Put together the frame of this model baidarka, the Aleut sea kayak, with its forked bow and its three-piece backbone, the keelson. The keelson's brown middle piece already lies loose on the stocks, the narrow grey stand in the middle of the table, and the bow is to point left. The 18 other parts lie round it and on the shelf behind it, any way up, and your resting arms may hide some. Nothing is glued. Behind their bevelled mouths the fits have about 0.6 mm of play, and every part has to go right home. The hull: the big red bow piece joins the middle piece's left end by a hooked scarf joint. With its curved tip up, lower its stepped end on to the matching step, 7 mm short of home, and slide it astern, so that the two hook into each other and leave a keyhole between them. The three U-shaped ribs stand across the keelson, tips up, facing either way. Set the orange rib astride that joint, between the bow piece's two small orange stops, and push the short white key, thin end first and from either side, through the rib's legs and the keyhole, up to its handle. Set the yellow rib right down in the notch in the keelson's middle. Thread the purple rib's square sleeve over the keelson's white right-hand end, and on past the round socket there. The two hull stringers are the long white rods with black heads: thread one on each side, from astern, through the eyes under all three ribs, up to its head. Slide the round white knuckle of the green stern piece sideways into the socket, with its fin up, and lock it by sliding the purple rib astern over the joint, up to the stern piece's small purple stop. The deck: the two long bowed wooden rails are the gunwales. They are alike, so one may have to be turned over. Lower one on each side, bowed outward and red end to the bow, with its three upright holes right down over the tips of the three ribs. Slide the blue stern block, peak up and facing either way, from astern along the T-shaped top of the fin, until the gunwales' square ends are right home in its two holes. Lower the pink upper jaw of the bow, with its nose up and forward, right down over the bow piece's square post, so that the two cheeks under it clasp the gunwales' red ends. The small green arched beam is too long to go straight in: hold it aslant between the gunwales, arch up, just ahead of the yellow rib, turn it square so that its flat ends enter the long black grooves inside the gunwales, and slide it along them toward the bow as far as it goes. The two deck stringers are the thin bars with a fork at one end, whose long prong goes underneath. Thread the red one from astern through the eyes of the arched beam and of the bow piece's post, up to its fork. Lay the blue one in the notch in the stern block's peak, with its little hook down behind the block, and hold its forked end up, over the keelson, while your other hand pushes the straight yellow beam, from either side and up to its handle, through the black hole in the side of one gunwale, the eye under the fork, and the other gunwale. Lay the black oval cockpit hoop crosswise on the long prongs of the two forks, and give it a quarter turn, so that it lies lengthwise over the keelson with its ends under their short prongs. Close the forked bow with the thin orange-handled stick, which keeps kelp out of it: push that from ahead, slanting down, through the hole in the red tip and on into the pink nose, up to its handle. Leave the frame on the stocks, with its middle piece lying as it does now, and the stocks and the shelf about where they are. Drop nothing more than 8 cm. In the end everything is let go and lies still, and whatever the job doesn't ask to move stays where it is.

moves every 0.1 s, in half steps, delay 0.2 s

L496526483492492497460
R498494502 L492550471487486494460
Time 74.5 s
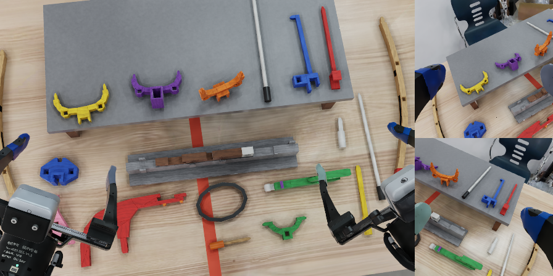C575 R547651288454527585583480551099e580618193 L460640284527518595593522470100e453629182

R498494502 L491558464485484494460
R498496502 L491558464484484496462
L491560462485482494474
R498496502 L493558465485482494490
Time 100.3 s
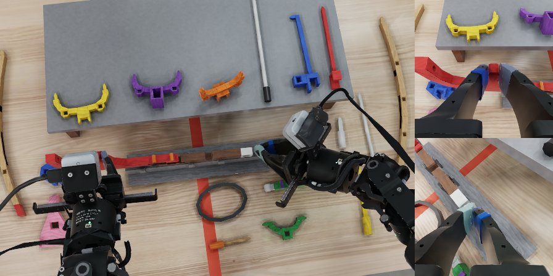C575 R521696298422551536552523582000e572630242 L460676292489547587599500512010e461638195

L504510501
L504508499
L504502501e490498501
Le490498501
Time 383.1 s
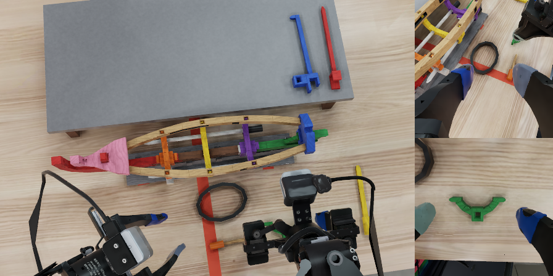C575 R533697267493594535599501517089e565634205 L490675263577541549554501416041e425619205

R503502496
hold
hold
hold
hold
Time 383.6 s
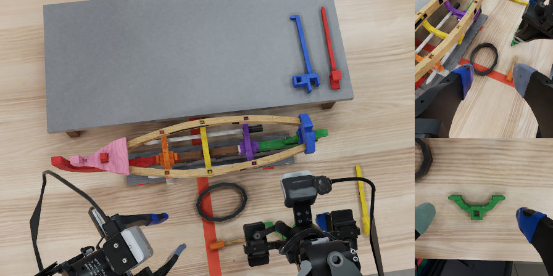C575 R533697267493594534599501517089e564634205 L490675263577541549554500416041e425619205

R497514504
R497524506
R497524506
R497514510
R497512510
R497512510
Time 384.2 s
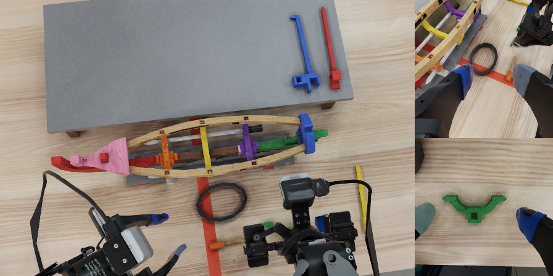C575 R533702266494594533599500517089e563635206 L490675263577541549554500416041e425619205

R497512510
R497512510
R497512510
R497506508500500500473
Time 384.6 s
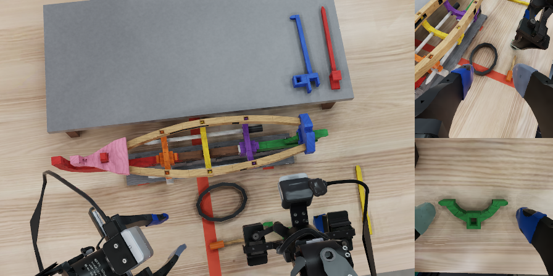C575 R533705267494594533599500517089e562635207 L490675263577541549554500416041e425619205

R497500508502500500473
R496500503500500502484
R498500502500500502490
R497500504500500502490
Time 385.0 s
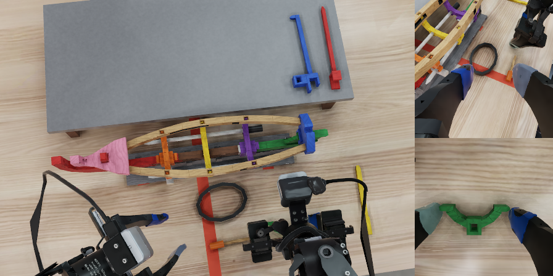C575 R533706268494594534599500517074e562636207 L490675263577541549554500416041e425619205

R496500501500500502490
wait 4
R498470500
R496440499
R499448506
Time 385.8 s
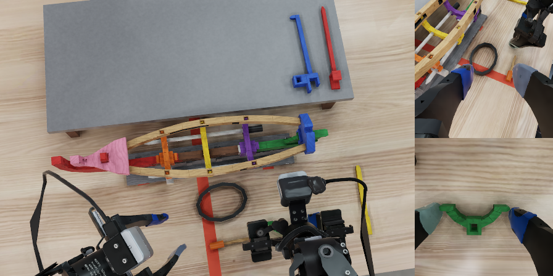C575 R533705268494594533599501517074e562636208 L490675263577541549554500416041e425619205

R489450507497498508490
R479442505486496514490
R474430517490496517490
R472430529492494515490
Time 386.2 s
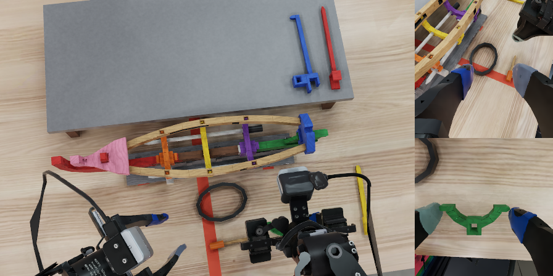C575 R530696266489596528598506517074e564635208 L490675263577541549554500416041e425619205

R464434526488492513490
R460432529488492513490
R453436532491492511490 L501498506507500509483
R447442535489490509490 L500494512512500518483
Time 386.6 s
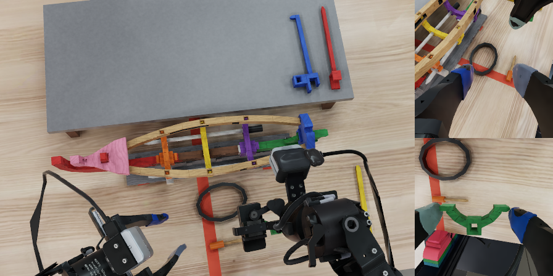C575 R524684269478596515596518521074e563637215 L490675263577541549554500416041e425619205

R445446535489490509490 L502490518515500522490
R442460541487492504490e483492597 L502488518517500522500
R442472543488492500490e496476610 L503488521517500522500
R445480547490490497490 L501488520515500522500
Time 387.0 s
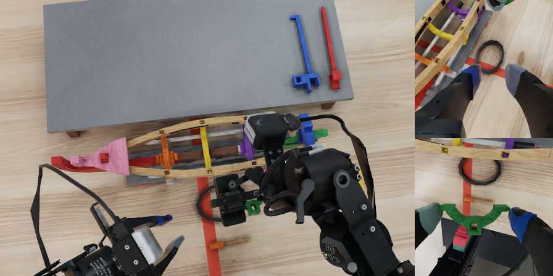C575 R514673275471595504593528524074e557638230 L491674265572546552552512416025e425618205

R449490550491492493490 L503486523517500520500
R445494549489494492490e453464583 L503484523517500520500
R441496549489494494490 L503486521517500522500
R459498563491498491490 L507484521517502522500
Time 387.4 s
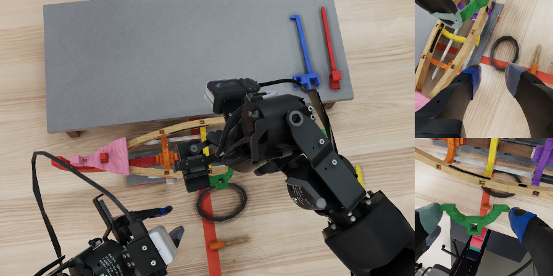C575 R502670283471596494592529527074e552633248 L490673268564552556548530418025e425618206

R471498571491500491490 L507484521517502520500
R481498568493500491490e451432564 L505484521518500518500
R491498541497502496490e480452542 L505484523519500525500
R506500519501502492490 L507482525522500529500
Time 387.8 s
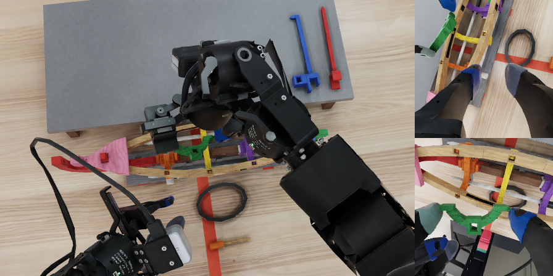C575 R493670294475596485592528528073e542625260 L490671271556556561541546421025e426619207

R503500504 L510478530524500529500
R504502503 L509480527522500529500
R501498504e513490510 L508480529524502531500
Re517488512 L509482527524502531500
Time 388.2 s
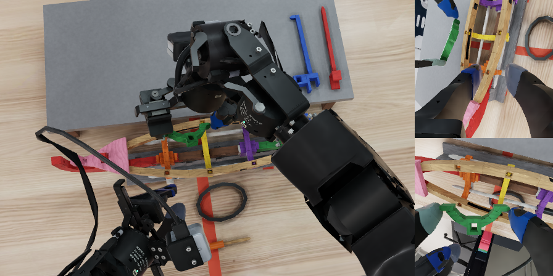C575 R493670297478596484593526527073e539620265 L491669276543557570529565429025e428623209

R509500507 L509482525522502531500
R503498504 L509482525522502531500
L509482527522500531500
L507486525519500527500
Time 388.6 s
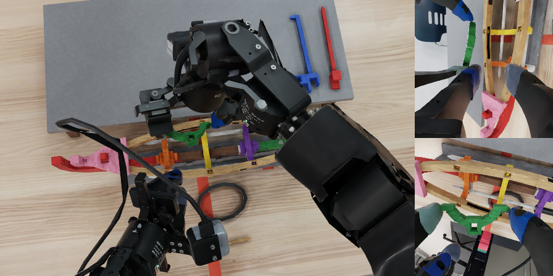C575 R493670298479596484593525527073e541618266 L491666281530554578510580441025e432627212

Re515486512 L506492517514502518500
Re515486512 L504496515508502513500
R507502505 L504500517507500511500
L504500519507500509500
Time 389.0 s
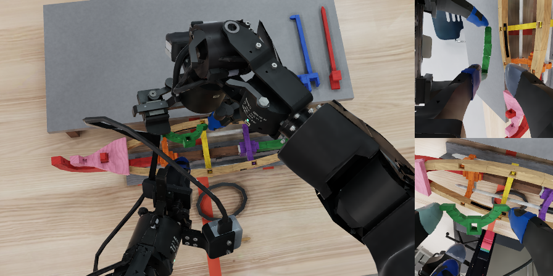C575 R493669297477596483593526526073e541617267 L492663285523550584496586450025e435630215

R497500496 L504502519507500509500
R499502496 L504500519507500509500
Re509490507 L502498512505500505500
Re509490507 L501498506
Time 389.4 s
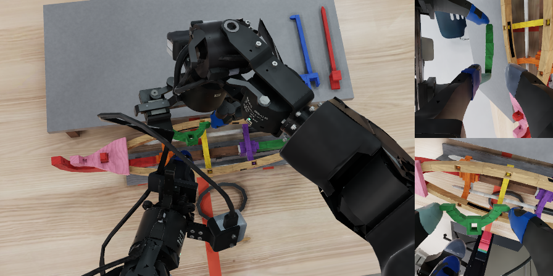C575 R493670298478596484593525527073e542617268 L493664288520548586491588453025e437631216

R505500505 L501498504
L501498504
L501496504
L501496504
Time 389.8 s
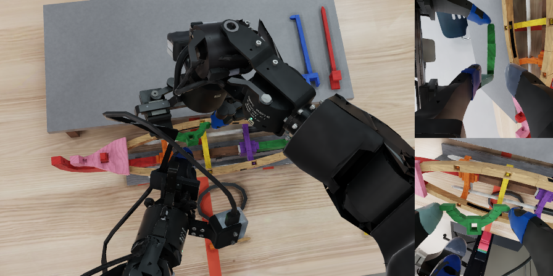C575 R493670298478596484593525527073e543616268 L493664288519547586489588454025e438631217

L502498502
hold
hold
hold
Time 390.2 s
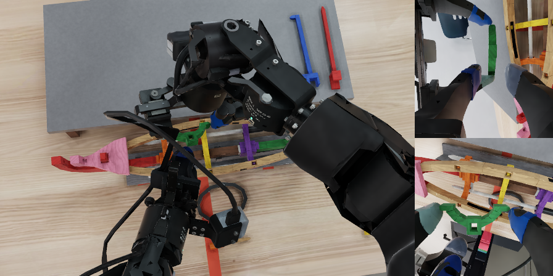C575 R493670298478596484593525527073e543616268 L493664289519547586489588454025e438631217

hold
L503506510
L505510521498500500500
L505512523
L504508517
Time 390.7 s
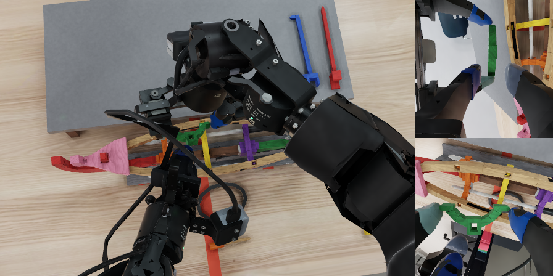C575 R493670298478596484593526527073e543615269 L493665290519547586489588455025e438632218

L500508512
L502508512
L502508514
L502508514
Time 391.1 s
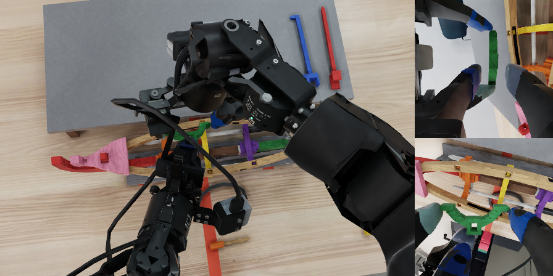C575 R493670298478596484593526527073e543615269 L494666293519547586489588454025e440633220

L500506514
L499504508
L499500504498500498475
L500500502498500498475
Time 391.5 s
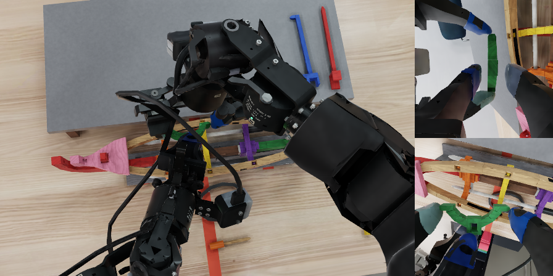C575 R493670298478596484593526527073e543615269 L495668295519547586489588454025e441633222

L500500502500500498488
L500500502500500500491
L500500500500500500491
L500500500500500500491
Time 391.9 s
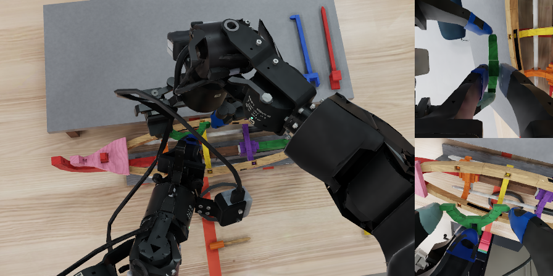C575 R493670298478596484593525527073e543615269 L495668295519547586490588454010e441633222

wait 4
R498500500500500500514
R498500500500500500514
R498500500500500500510
hold
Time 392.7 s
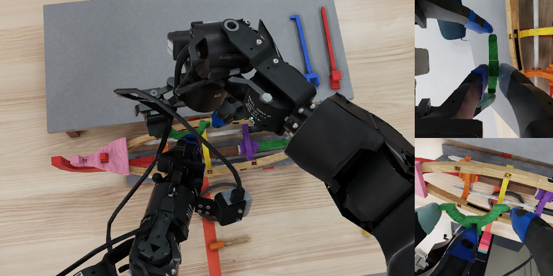C575 R493670298478596484593525527081e543615269 L495668296519547586490588454010e441633222

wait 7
R507470505 L493486475
R513442508502498500500 L488472450
R511450511 L491480459
R523466509516490504500 L482488465489492491491
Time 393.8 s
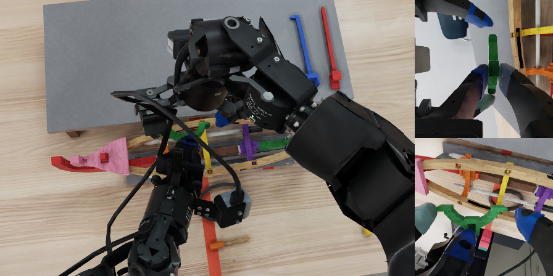C575 R493667297478596483593526527086e544615269 L494665294519546587490589455010e440633220

R534468500521480507500 L468484470484482480491
R545474492525474509460e582498491 L453482478483478476491
R548482486527474510460e585500483 L445486489483476476491
R555492483527472508469 L440486496483476478491
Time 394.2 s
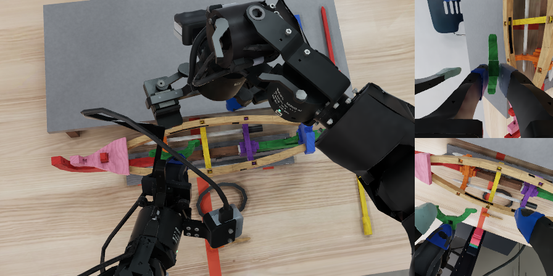C575 R498658300475597493589526538080e553613270 L490663286518552584502585447010e436630215

R551494480527472508488 L442486496483478478491
R551492482527474508500 L441488500483478478491
R550490484527474510500 L443490503483476478491
R551490482527474510500 L454496514483478478491
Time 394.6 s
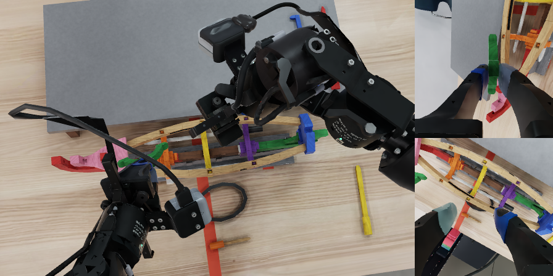C575 R508656298470595506579521558042e568613265 L479661285514561578525574438010e431626211

R553492481525474507500 L462504525483478478491
R551492480525474507500 L492512533483478478491
R551494480525476509500 L517516537483478478491
R553496477525476509500 L543516528481482475491
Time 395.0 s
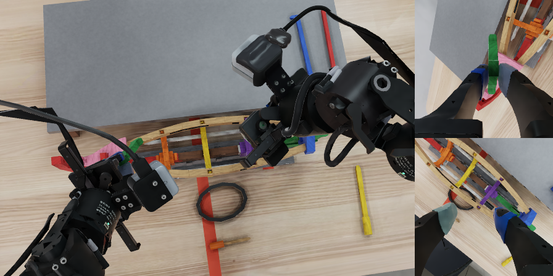C575 R518653296462591518565512575042e582611256 L471661287513569571547559435010e429624211

R554498475525474507500 L546514520479482477491
R554502475526474505500 L550510517479482477491e560538534
R552506473525476507500 L550508517479480477491e560534532
R551512468523476507500 L551510515477482475491
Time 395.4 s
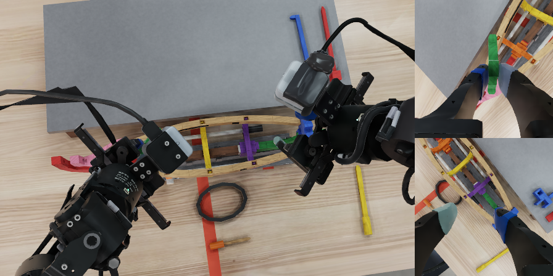C575 R528652293451583528550500587042e594603244 L480665292516577562564540435010e438631218

R549518464522476505500 L549510514477482477491
R543526461522474505500 L547512514477482477491
R540534457521474507500 L549514514475484475491
R525544461519476507500 L535530513480488481491
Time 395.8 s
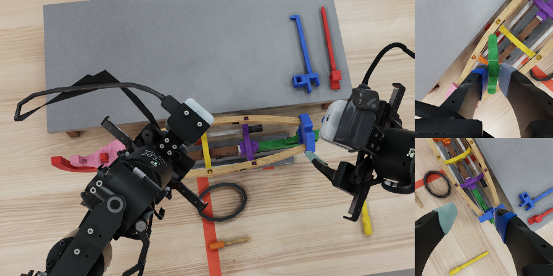C575 R536652290440572535534483593042e600593235 L490667294522583551577517438010e449636224

R513552465520478505500 L521542511487490488491
R487548474521478507500 L508532503493494495491
R470546480523476509500 L502512498
R459538489523476511500
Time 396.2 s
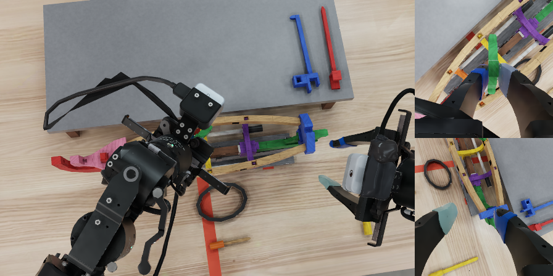C575 R540659284431563536517467593042e601591233 L497673296528586543582501443010e455638228

R457536492523476509500
R456530496523476509500
R454528498523476509500e475562503
R455528502525476509500e471562504
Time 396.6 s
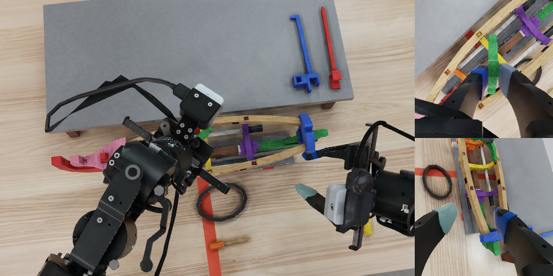C575 R531666283421552532503451587042e598601234 L497674296528586542583501444010e456638228

R453526504525478511500
R460526501523478509500
R464520501521482509500
R473518505517486506500
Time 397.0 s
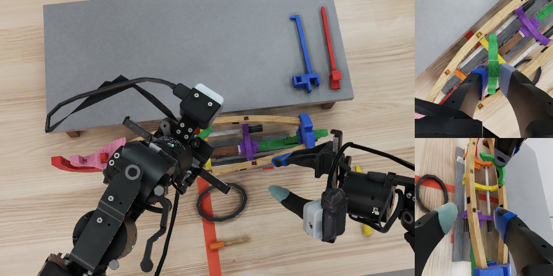C575 R522672283413542526492436577042e593613236 L497674296528586543583500444010e456638228

R479518503510490503500
R485514506506494501500
R487512504504494501500
R490510503504496503500
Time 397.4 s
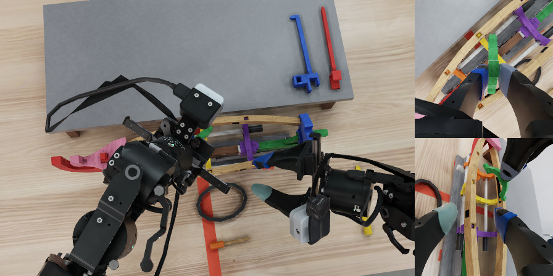C575 R517675284409536522488428569042e588619239 L497674296528586543583500444010e456638228

R490510503504496503500
R490512503504496501500
R490510503504496501500
R494506501
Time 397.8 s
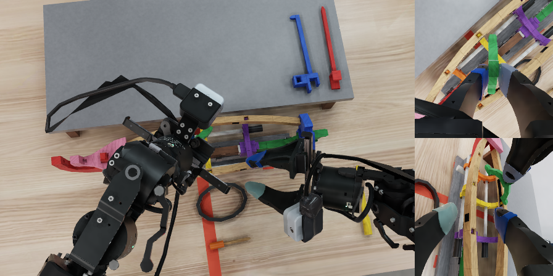C575 R514677285408534520487426566042e585621240 L497674296528586543583500444010e456638228

hold
hold
hold
hold
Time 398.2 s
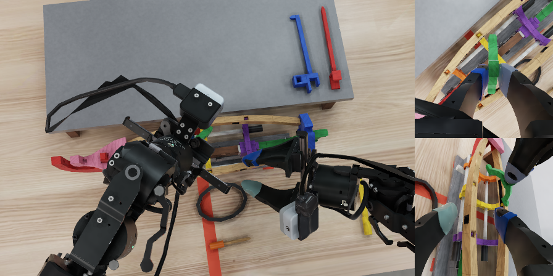C575 R513678285408534520487425565042e583622241 L497674296528586543583500444010e456638228

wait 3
R493508505 L502506500
R487518508 L502512500
R485518510 L502514500
R491514509 L502512498
R493512507 L502510500
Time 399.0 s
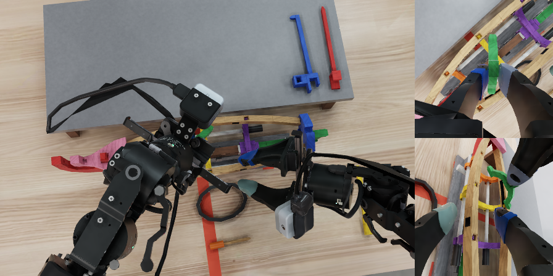C575 R512680286408534519486425565042e581624242 L497675296529585543583500444010e456638228

R493512507 L500510500
R493512507 L500510498
R493510507 L500510498
R493512507 L500512498
